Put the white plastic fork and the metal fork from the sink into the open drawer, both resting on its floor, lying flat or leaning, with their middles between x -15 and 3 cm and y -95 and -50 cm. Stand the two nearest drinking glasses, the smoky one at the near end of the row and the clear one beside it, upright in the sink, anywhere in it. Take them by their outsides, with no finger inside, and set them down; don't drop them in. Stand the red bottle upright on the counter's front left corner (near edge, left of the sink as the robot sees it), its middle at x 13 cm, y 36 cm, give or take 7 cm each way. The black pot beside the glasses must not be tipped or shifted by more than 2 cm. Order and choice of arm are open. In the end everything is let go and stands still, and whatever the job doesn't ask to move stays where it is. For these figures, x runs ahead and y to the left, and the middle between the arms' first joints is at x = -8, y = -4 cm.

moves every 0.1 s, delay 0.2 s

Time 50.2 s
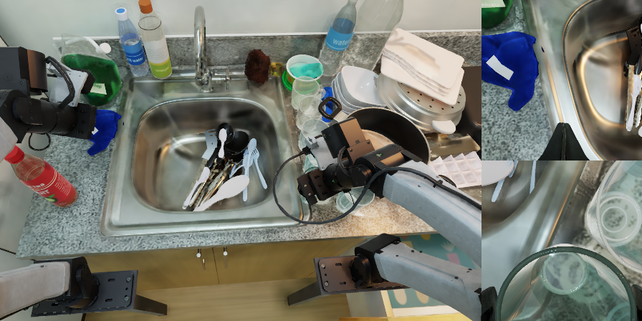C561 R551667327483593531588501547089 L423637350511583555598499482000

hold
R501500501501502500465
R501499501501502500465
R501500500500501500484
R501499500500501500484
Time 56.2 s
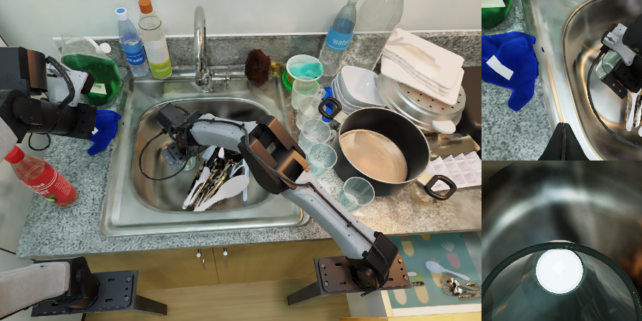C561 R462710370478594526576500565096 L423637350511583555598499482000

R495477502
R492466505502500503500
R488457508503500504500
R489441504504500505500
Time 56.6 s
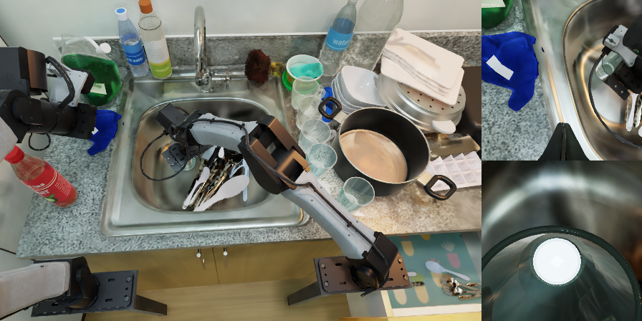C561 R464709369481595524576499565096 L423637350511583555598499482000

R490427501505500506500
R500421479505500506500
R508420459505500506500
R522428445504503505500
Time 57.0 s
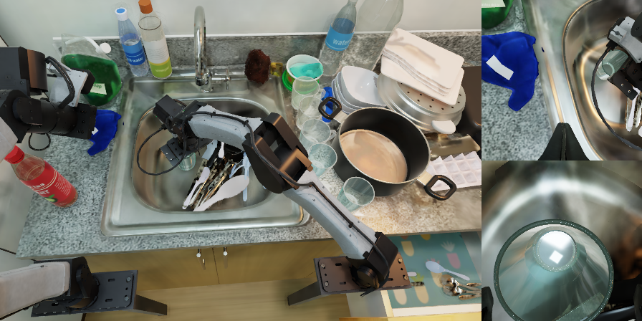C561 R465700368482595524576498565096 L423637350511583555598499482000

R527438437502505505500
R540447444501510504500
R551450456501516503500
R559450468502521504500
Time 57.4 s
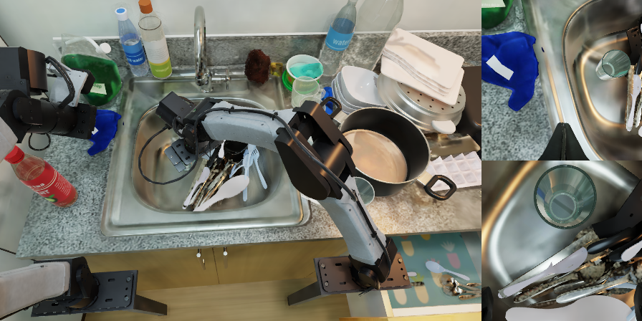C561 R476678349481595526577498563096 L423637350511583555598499482000

R564451475503524504500
R568455477503525503500
R570459478502525503500
R574465480502525503500
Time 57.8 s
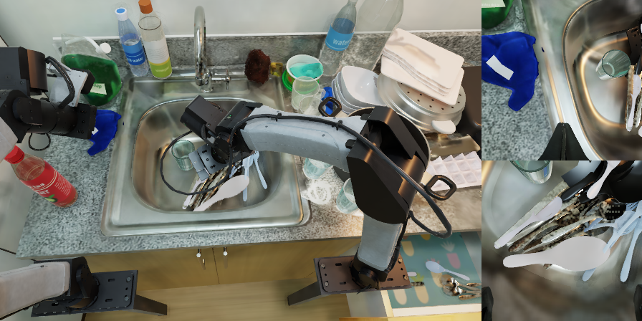C561 R494664340485594530587498550096 L423637350511583555598499482000

R575470480502525503500
R576477480503523503500
R577483480503522503500
R579489479502521502500
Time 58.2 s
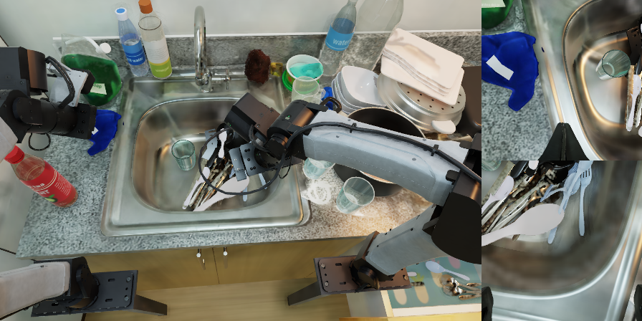C561 R522652332493594534597498525096 L423637350511583555598499482000

R579492479502519502500
R578495479502518501500
R577497478501516501500
R569502479500512501500
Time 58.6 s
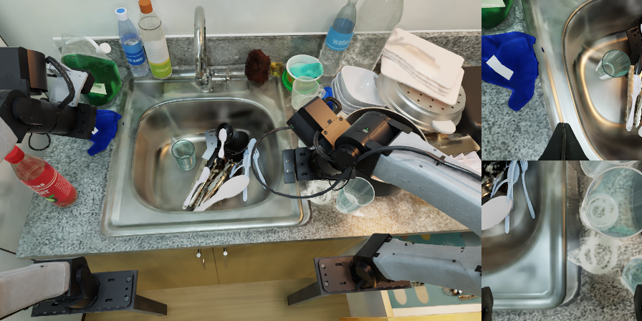C561 R550648326501593537600499501096 L423637350511583555598499482000

R560507480499508501500
R538521484498502500500
R520532489498497500500
R505532494498494501500
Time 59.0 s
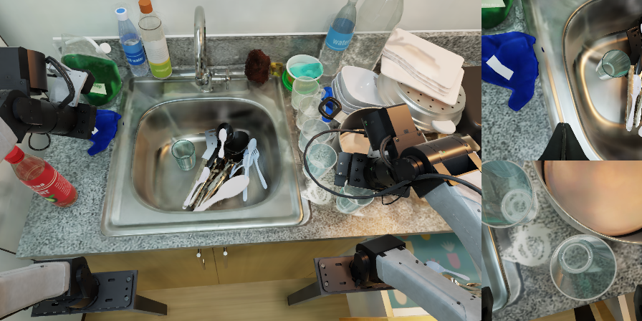C561 R572647321508592538598499481096 L423637350511583555598499482000

R499526496498495502500
R496515498499496502500
R496508498500497502500
R496505499
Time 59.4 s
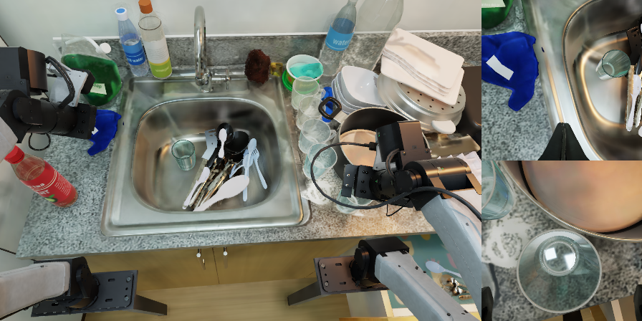C561 R576656319508593536598498482096 L423637350511583555598499482000

R496504499
R496504499
R497504499
R497503499
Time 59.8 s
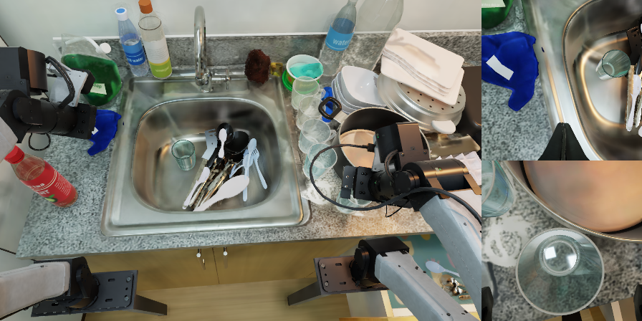C561 R576657319507593536599498484096 L423637350511583555598499482000

R498502499
hold
hold
hold
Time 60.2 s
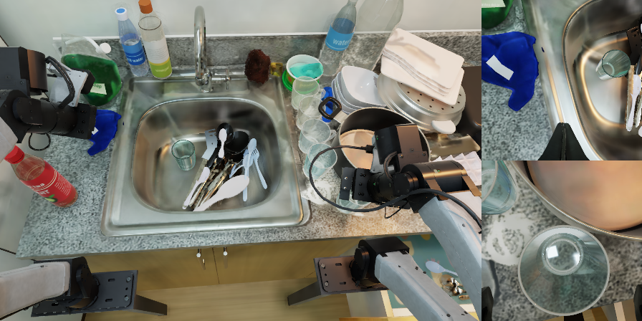C561 R576657319506593536599500485096 L423637350511583555598499482000

hold
R501506501
R501512501
R502518500
R502520500
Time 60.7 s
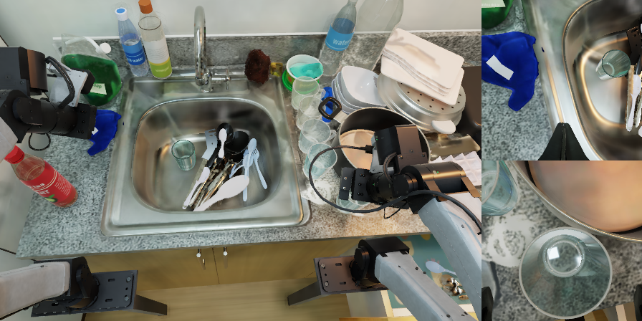C561 R575658319506593537599500485096 L423637350511583555598499482000

R502519501
R502517502
R502513504
R501511504
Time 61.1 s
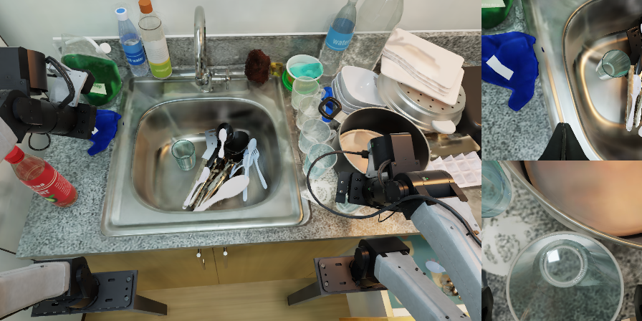C561 R576665320505592538599501485096 L423637350511583555598499482000

R500507502
R500504500
hold
hold
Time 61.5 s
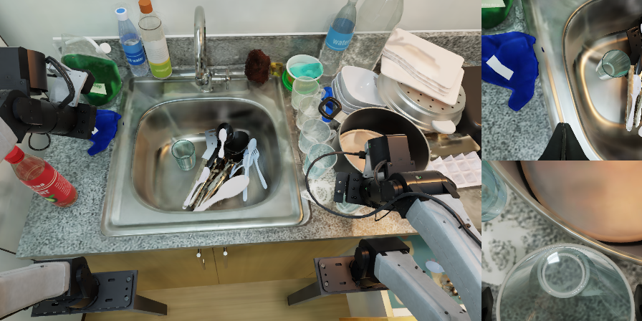C561 R576668322506592538599500485096 L423637350511583555598499482000

hold
R500501499499500500460
R500501500499500500460
R500500500499500500479
R501500500499500500480
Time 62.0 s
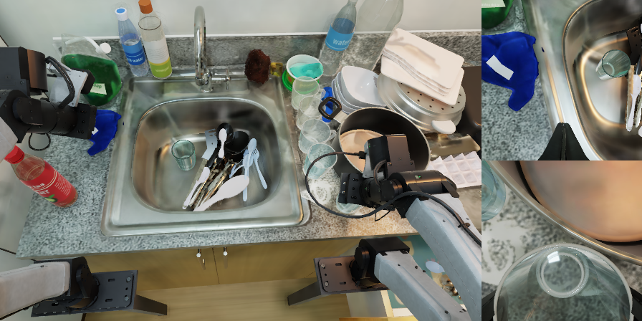C561 R576668322506593537599500485075 L423637350511583555598499482000

R501500500500500500480
R500499500500500500480
R498493497
R497486494
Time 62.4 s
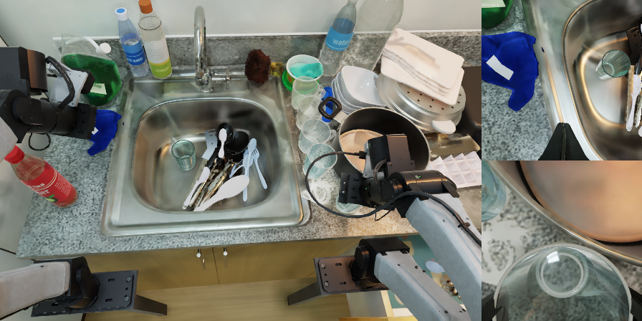C561 R576668322506593537599500485074 L423637350511583555598499482000

R495474493
R494464495
R477460505506496500490
R462460514509491501490
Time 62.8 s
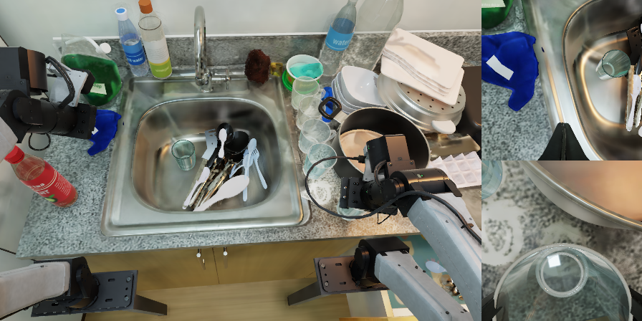C561 R575667317505595530599499486074 L423637350511583555598499482000

R442470518508487502490
R432479519506486501490
R424485524506488502490
R422485529507491503490
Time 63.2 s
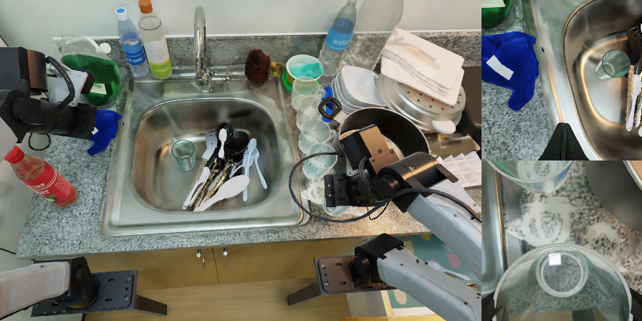C561 R561659318499595531600499506074 L423637350511583555598499482000

R422487532507494503490
R422488534507494503490
R421493533507493504490
R420497532507492504490
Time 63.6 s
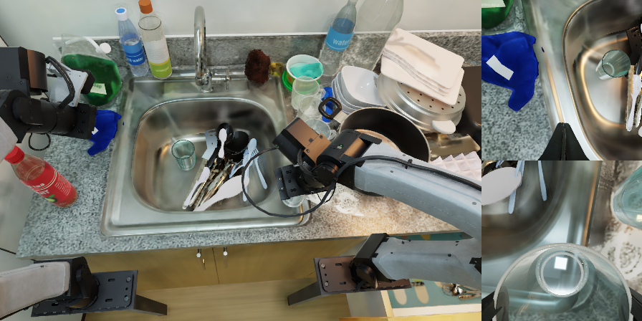C561 R532661326495595530597498525074 L423637350511583555598499482000

R419502528506490504490
R419505526506487503490
R419509524505485503490
R417512522505482504490
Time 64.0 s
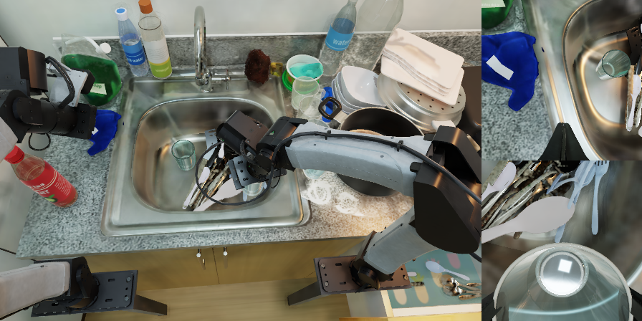C561 R510667333491595530594498534074 L423637350511583555598499482000

R416514519504480504490
R416515516504479504490
R422520515504481504490
R428524514503483505490
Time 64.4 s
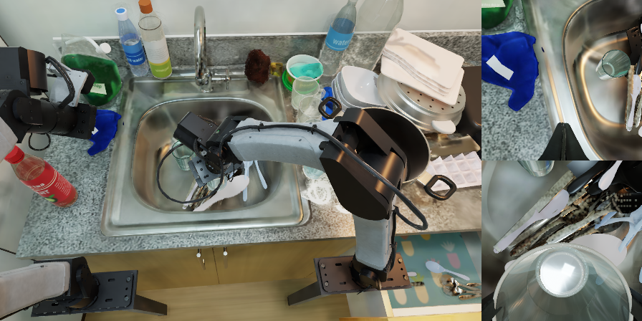C561 R485677340486595528587498550074 L423637350511583555598499482000

R443531512503486504490
R454536511503489504490
R466535508503493503490
R473532506503496503490
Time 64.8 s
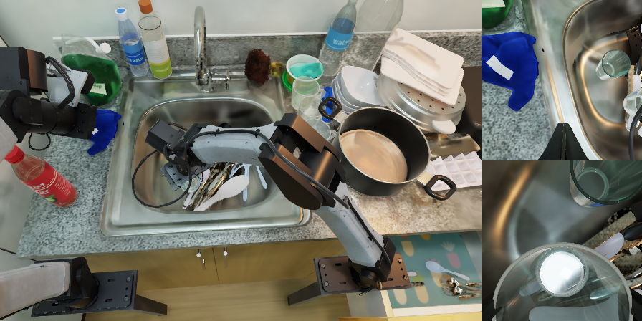C561 R467692344481595526578499563074 L423637350511583555598499482000

R478520504503497504490
R480510503503498505490
R481501503503498505490
R485504501502498503490
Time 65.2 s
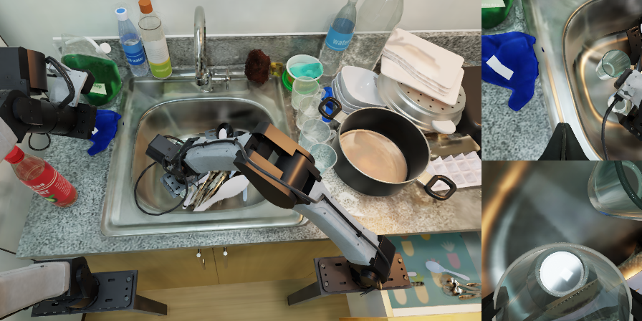C561 R463707346480595525576498565074 L423637350511583555598499482000

R489503499
R491503497
R492503497
R492503497
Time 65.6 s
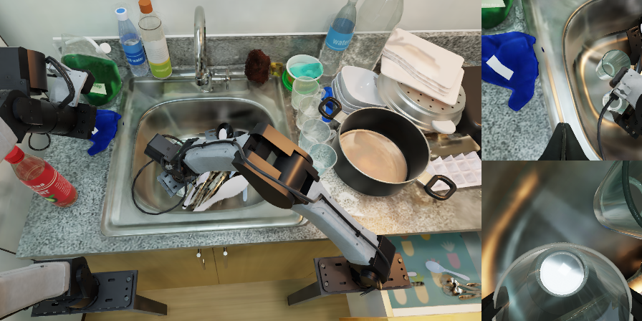C561 R461707347477594527575500566074 L423637350511583555598499482000

R492503497
R493503497
R494503496
R495503496
R496503496
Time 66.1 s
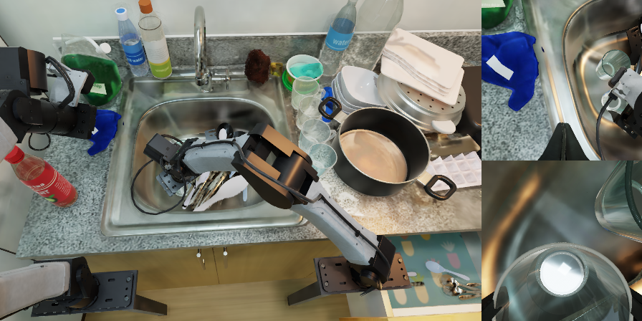C561 R460707347477594527575500566074 L423637350511583555598499482000

R498503497
R500503497
R501503498
R501503498
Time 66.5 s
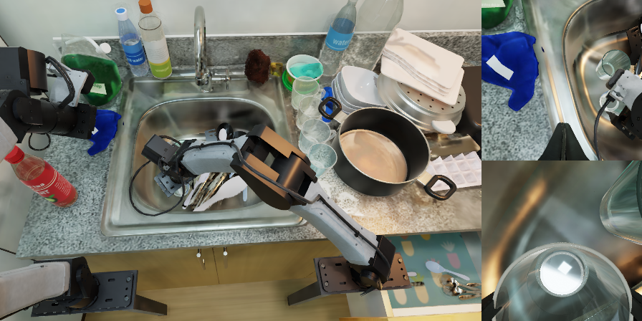C561 R459707347476593527575499567074 L423637350511583555598499482000

R502503498
R501502499
R502503499
R502502499
R502502499
R502502499
R502502499
R502502499500500500523
R501502499500500500523
R502501499500500499517
R500493502
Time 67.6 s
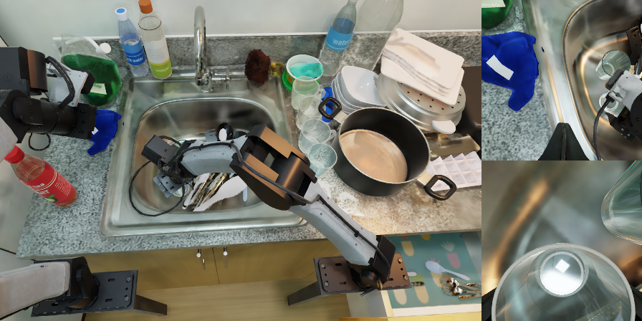C561 R459710346477594526574500567095 L423637350511583555598499482000

R498487505
R498487505
R497481506
R496474506
R493465508502501503500
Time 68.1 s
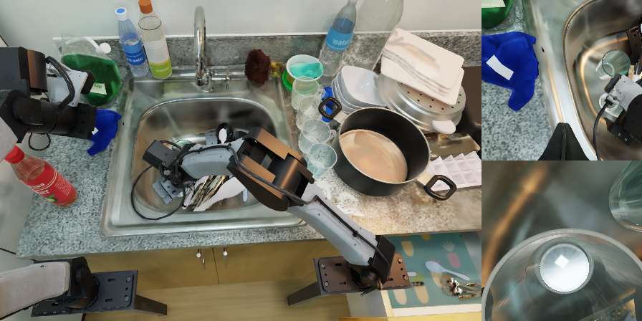C561 R460711345478594525574499567096 L423637350511583555598499482000

R487455511503501505500
R485436512504501507500
R485421512505501509500
R501411508506501510500
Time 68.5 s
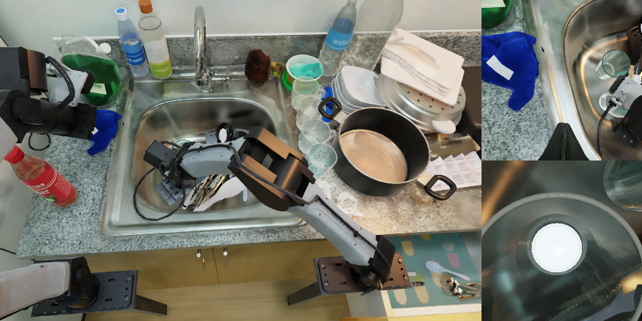C561 R463710343484596522574497567096 L423637350511583555598499482000

R517407503506501510500
R533418495504501506500
R540433494502501504500
R537451497502501503500
